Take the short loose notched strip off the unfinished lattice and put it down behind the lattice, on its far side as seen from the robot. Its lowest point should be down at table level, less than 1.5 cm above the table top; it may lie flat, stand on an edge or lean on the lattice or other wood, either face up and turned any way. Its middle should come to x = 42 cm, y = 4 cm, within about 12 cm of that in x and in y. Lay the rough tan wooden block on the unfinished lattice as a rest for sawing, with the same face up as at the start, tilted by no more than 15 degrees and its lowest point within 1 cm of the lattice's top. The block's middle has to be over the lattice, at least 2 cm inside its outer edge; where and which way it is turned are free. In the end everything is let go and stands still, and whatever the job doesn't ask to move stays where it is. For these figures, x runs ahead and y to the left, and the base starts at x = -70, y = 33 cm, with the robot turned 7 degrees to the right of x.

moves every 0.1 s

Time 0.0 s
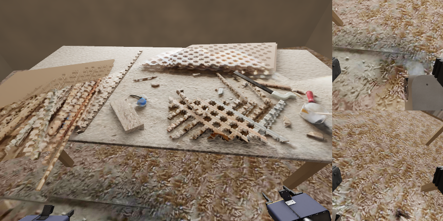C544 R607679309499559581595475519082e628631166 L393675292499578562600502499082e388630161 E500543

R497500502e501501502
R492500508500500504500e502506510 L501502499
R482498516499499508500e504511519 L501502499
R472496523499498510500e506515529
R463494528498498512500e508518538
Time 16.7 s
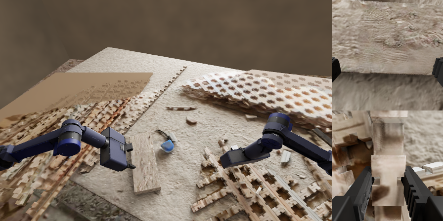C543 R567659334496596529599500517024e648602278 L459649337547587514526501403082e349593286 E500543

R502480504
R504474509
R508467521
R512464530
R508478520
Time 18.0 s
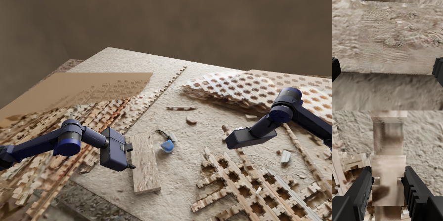C543 R571644346495596529598499519024e648594284 L459649337547587514526501403082e349593286 E500543

R505504526499494500490e495501504
R507505532499492500490e493500505
R510507536499492500490e493500506
R512508538499491500490e491500507
R514509539500490500490e491500507
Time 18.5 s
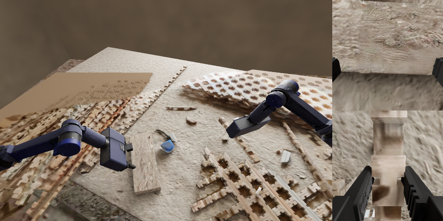C543 R577647364491596526594499535024e645595287 L459649337547587514526501403082e349593286 E500543

R516509538500490500490e491500507
R517510536500491500490e491499507
R517511533500491501490e491499506
R517511529501491501490e492500505
R516511524501493501490e493500504
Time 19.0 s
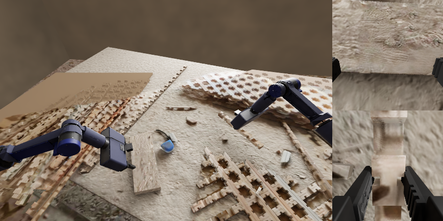C543 R586653381486596524586499552024e640594290 L459649337547587514526501403082e349593286 E500543

R513510518500494501490e494499504
R509507513500496500490e495499504
R505504508e497500502
R502501503e499500501
hold
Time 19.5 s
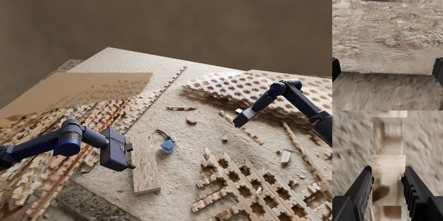C543 R589656386485596524583500556024e638594291 L459649337547587514526501403082e349593286 E500543

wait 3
R500506500
R500513500
R500515500
R500513500
R500512499
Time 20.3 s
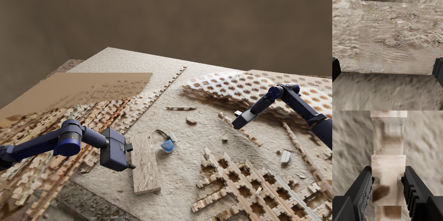C543 R589660387484596524583500555024e638596291 L459649337547587514526501403082e349593286 E500543

R500513499
R500511500
R500508500
R500504500500499501522
R500501500500499500522
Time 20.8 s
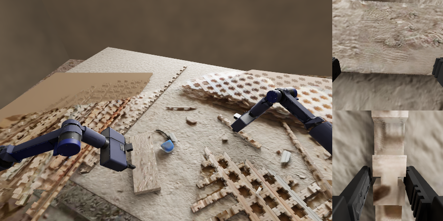C543 R589664386484596524583500556037e637597290 L459649337547587514526501403082e349593286 E500543

R500501499500500500517
hold
hold
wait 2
R500493500
R500485500
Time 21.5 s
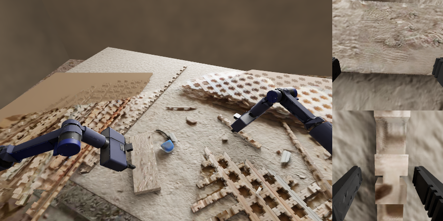C543 R589663386484596524583500556045e637597290 L459649337547587514526501403082e349593286 E500543

R495475498
R489467496
R480464492500500500460
R474464489500500500460
R484480493500499500468
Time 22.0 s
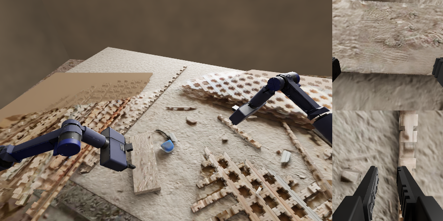C543 R581646383484596524583500556008e637593293 L459649337547587514526501403082e349593286 E500543

R496495498500499500485
R500500500
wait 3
R491502498500497500500e497501501
R467505493500490502500e489501505
R437507486499480504500e478501510
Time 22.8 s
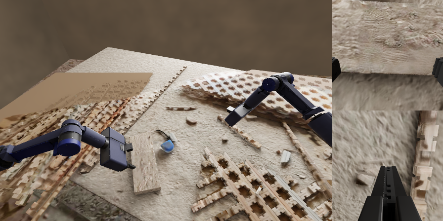C543 R571647380480596521576502565000e633592294 L459649337547587514526501403082e349593286 E500543

R412506477499471505500e466500514
R396505467500466507500e459499516
R388503458501462508500e454497515
R389500451503461507500e451494514
R397497447504463507500e451492512
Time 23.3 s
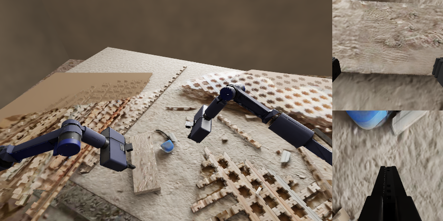C543 R517649361460591503518505598000e612591302 L459649337547587514526501403082e349593286 E500543

R410496447503467507500e455491509
R427496453503472506500e461491507
R447496463503479504500e470492504
R469497477502488503500e482495502
R488499491501495501500e493499501
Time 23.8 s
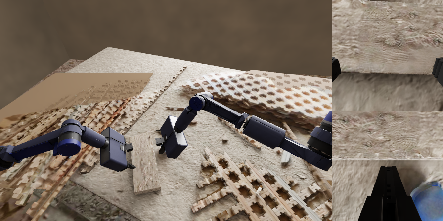C543 R488648342453588490479500598000e596588305 L459649337547587514526501403082e348593286 E500543

R498500499
hold
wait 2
R499505500 L494503499
R499510500 L489507498499501501500
R499512501 L488508499
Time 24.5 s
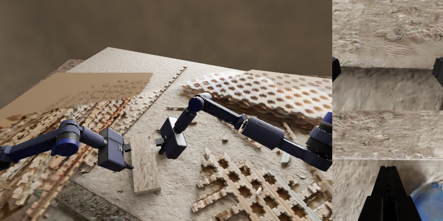C543 R488650343454588490479500598000e596588304 L456650337547588513525501403082e347593285 E500543

R499509500 L491506499
R499509500 L491507499
R498511500 L491510499
R499513500 L491511498500501500500
R499513500 L490511498
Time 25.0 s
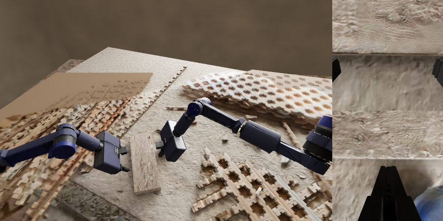C543 R488655343454588490479500598000e594590303 L452654336546588513524501403082e344594282 E500543

R499513500 L490511499
R498511500 L491511499
R499511500 L495512499
R499512499 L498514499
R499513499 L500515499
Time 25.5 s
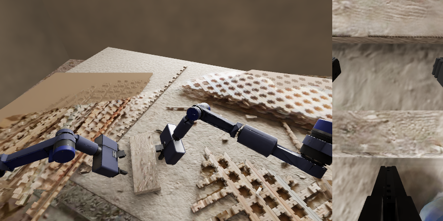C543 R487661343454588490479500598000e593593302 L449660336546588513524501403082e342596280 E500543

R499509500 L500510499
R496505499 L504505501
R493503498 L507503502
R492501498 L508502501
R493500498 L507500501
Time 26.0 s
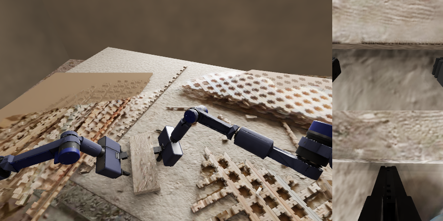C543 R485664342454588490479500598000e590594301 L451663336546588512524501403082e344597280 E500543

R494499498 L506498501
R494498499 L505497501
R496495499 L504493501
R500500500 L500500500
R500500500 L500500500
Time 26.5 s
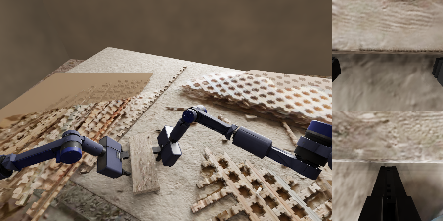C543 R484664342455589490479500598000e589593301 L451663336545588512524501403082e345597281 E500543

R501498499 L502498500
L501498500
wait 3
L502499501
R498499500 L503499501500501499500
R497499499 L503498501
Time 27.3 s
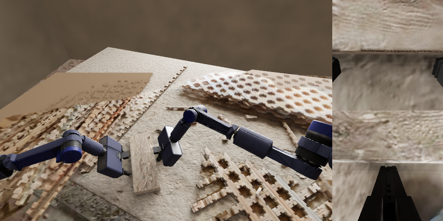C543 R485663342455589490479500598000e590593301 L452663336546588511523501403082e346597281 E500543

R497498499 L503496501
R497496499 L503494501
R497494499 L503492500
R497488499 L503487500
R497483499 L503482501
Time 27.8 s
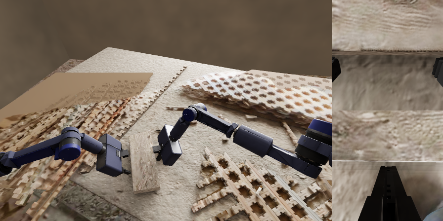C543 R485660342456589490480501598000e590592302 L452658336545588511523501403082e346595282 E500543

R497488499 L502488501
R498495499 L502495501
R497498499 L502499500
R497498499 L502499500
R498498499 L502499500
R498498499 L503499500
R497499499 L503499500
R497499499 L502499500
R497482499 L502483500
R497466499 L502467500
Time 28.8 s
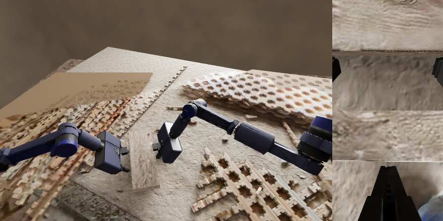C543 R485655342456589490480501598000e591590303 L452652336545588511523500403082e346594284 E500543

R508463497 L513463499
R519466494 L523467495
R519481494 L523481495
R514493495 L519493497
R511498496 L517499496
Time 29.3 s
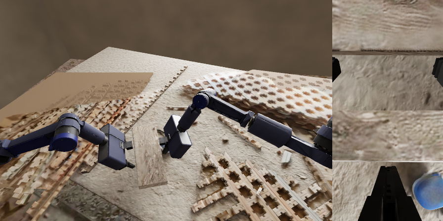C543 R493645340456589491480500598000e601586305 L460642334545588511523501403082e350590289 E500543

R511498496 L516499496
R511498495 L516498496
R511498495 L516498496
R511498495 L517498496
R508498496 L513498498
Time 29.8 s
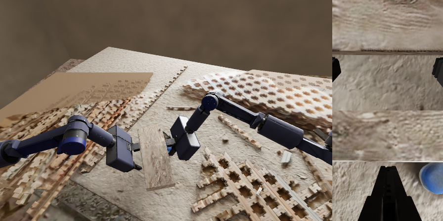C543 R500645338456589490480500598000e608587304 L467642332545588511523501403082e355591292 E500543

R508498497 L513499498
R510498496 L515499496
R511498495 L516498496
R511498495 L516498496
R512498496 L517498496
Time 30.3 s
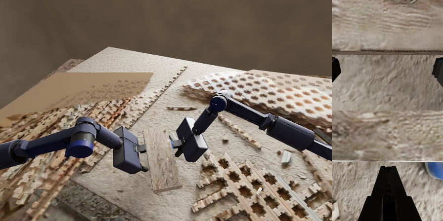C543 R507645336456589490480500598000e615588303 L474643330545588511523500403082e360592294 E500543

R512498495 L517498496
R511498495 L517498496
R507498497 L512499498
R508498497 L512499498
R510498495 L515498497
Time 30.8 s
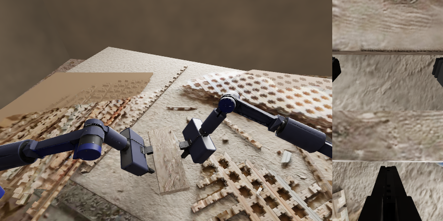C543 R513645335456589490480500598000e621588301 L480643329545588511523500403082e365592297 E500543

R511498495 L517498496
R511498495 L516498496
R511498495 L516498496
R511498495 L517498496
R511498496 L517498496
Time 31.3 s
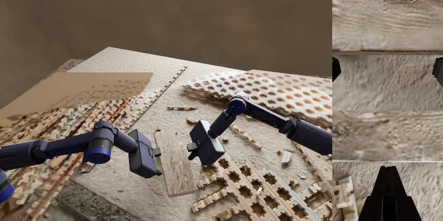C543 R521645332456589490480500598000e629588298 L488643326545589511523500403082e372593299 E500543

R508498497 L513498498
R508498496 L513498498
R510499495 L515498497
R511499495 L516499496
R511498496 L516499496
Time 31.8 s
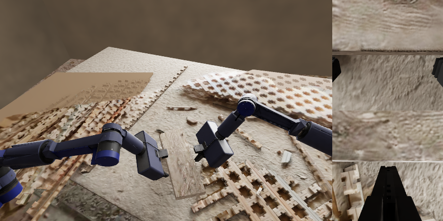C543 R526645331456589490480501598000e634587296 L494643325545588511523500403082e377593300 E500543

R511498496 L517499496
R511499495 L517498497
R511499495 L516498497
R507498497 L512498497
R507499496 L513499497
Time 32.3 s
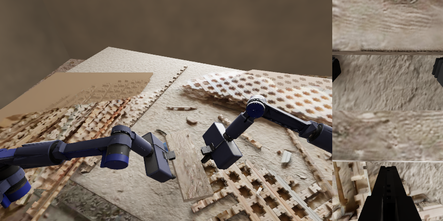C543 R533645329456589490480501598000e640587293 L500643323545589511523500403082e383593301 E500543

R510499495 L515500497
R511499495 L517500496
R511499496 L517499497
R511500496 L516499496
R511500495 L516499496
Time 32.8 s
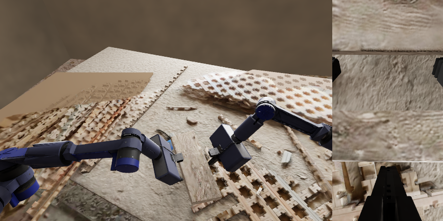C543 R540646327456589490480501598000e646586290 L507644321545589511523501403082e389593302 E500543

R511499495 L517499496
R508499496 L513499498
R507500496 L513500497
R509500496 L515500497
R511500496 L517500496
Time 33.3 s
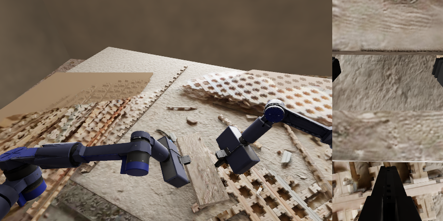C543 R546646325456589490480501598000e652585286 L513645319545589511523501403082e395593303 E500543

R511500495 L517500496
R511501495 L516500496
R511501495 L516500496
R511500495 L517500496
R507500496 L513500497
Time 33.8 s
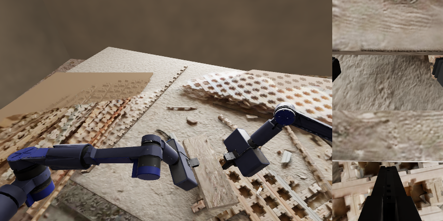C543 R553648323456589490480501598000e657584282 L520646317545589511523501403082e402594303 E500543

R507500496 L513500497
R509500495 L515500497
R511501496 L516500496
R511501496 L516501496
R511500495 L517501496
